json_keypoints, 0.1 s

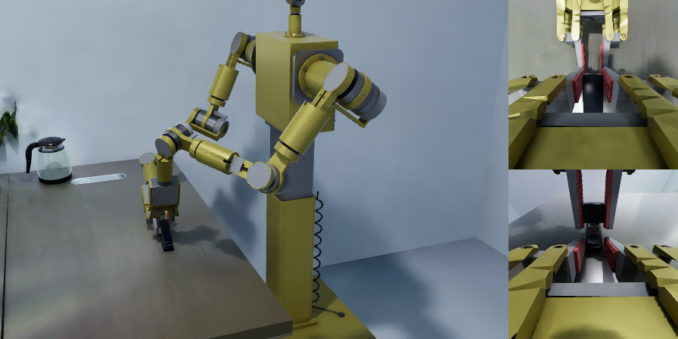R 478 33 17, 6 91 -40, 100 -6 0, 28. L 478 52 51, -3 -44 -90, -100 7 0, 26. Base. Camera 811 1784 872, -33 -88 -34, -94 35 0
{"right": {"points": [470.7, -76.4, 65.6, 453.4, 34.7, 17.2, 501.7, 31.6, 17.2]}, "left": {"points": [482.0, 104.9, 158.5, 455.4, 53.2, 51.1, 501.2, 50.1, 51.0]}, "base": [0.0, 0.0, 0.000]}

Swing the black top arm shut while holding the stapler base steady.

{"right": {"points": [469.5, -75.5, 64.3, 457.8, 35.2, 15.9, 494.3, 33.1, 15.9]}, "left": {"points": [481.9, 104.5, 157.2, 457.0, 52.7, 49.7, 499.5, 49.9, 49.6]}}
